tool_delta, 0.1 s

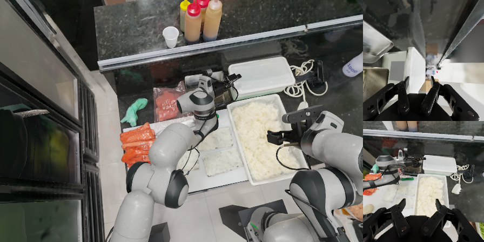R 360 760 226, -11 88 46, 96 -2 27, 89. L 282 979 556, 84 20 51, 20 -98 4, 66. Camera 1144, 0 95 32, 100 0 0

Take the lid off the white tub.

L496505504501499500460
